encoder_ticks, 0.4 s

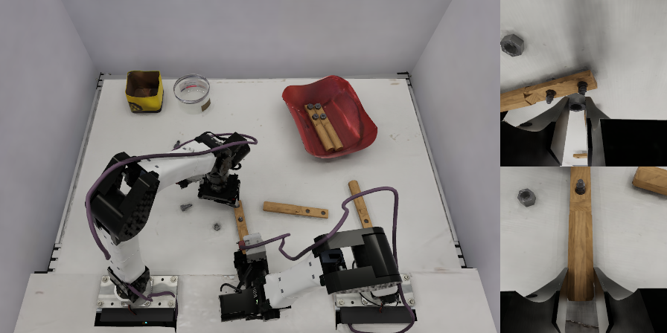R joints 97 112 50 -20 65 84, 89 20 21, 88 19 -44, 21 -98 1, 27. L joints -40 106 70 -54 1 -115, 238 62 56, -1 1 -100, 98 -21 -1, 19. Camera -164 18 978, 49 0 -87, -1 -100 0
3154,3322,2613,1823,2783,3008,27,1591,3249,2845,1433,2054,741,19

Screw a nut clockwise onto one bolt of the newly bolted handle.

3154,3323,2613,1824,2784,3008,0,1588,3273,2852,1452,2053,740,0
